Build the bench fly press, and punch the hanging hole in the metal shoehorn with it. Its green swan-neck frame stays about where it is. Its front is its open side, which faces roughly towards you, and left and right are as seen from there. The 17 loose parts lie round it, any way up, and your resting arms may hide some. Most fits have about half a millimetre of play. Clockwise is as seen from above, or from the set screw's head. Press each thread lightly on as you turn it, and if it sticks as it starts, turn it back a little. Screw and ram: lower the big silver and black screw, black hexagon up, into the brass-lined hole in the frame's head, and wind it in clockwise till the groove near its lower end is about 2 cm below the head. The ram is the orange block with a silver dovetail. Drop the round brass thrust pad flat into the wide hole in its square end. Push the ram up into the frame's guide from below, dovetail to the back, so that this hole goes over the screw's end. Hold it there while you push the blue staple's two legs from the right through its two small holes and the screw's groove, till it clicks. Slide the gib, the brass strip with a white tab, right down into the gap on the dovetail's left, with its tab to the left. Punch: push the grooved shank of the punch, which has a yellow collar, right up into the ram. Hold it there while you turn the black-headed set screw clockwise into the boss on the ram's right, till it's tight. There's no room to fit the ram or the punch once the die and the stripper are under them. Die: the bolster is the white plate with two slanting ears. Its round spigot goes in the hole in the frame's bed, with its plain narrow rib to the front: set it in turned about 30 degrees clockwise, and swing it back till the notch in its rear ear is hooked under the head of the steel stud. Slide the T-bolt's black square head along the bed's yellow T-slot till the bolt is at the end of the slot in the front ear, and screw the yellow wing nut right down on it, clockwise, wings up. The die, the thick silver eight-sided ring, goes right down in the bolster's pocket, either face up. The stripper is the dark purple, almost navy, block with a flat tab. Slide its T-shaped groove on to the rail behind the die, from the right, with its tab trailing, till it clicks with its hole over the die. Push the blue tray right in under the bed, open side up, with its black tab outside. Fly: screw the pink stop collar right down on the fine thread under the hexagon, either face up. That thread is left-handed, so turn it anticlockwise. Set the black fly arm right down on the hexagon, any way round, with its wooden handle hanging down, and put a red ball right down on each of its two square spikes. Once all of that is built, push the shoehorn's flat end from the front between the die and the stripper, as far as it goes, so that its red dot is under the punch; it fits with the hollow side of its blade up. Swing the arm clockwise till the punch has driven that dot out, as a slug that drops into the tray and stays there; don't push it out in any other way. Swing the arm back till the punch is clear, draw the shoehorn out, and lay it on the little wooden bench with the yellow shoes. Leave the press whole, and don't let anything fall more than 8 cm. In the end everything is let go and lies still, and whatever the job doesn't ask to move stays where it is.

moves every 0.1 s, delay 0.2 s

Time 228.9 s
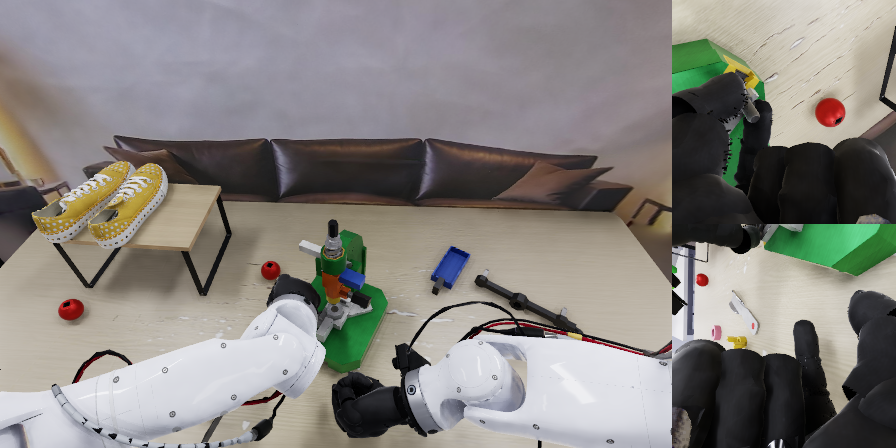C544 R502656317479571568595499530030e602573271 L476656348497600501486499599010e411596273

L503500501501500499493
L503500501
L503500501
L503500501
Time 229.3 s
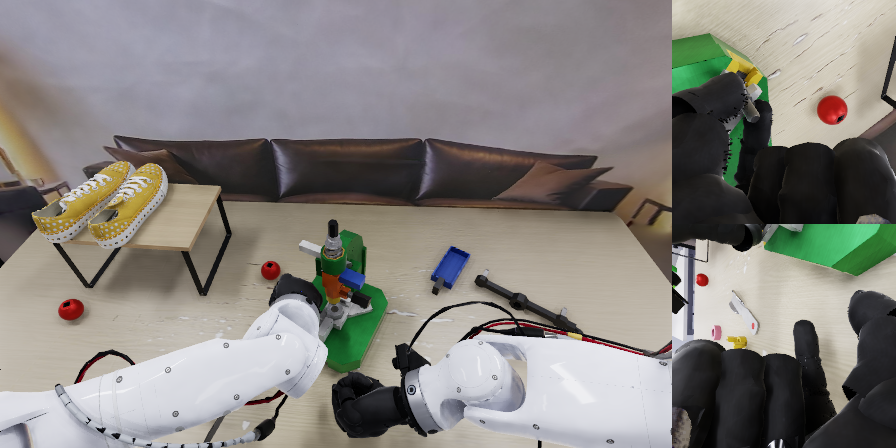C544 R502656317479571568595499530030e602573271 L477656348498600501486499599010e411596273

L503500501
L503500500
L502500500e502504497
Le502503497
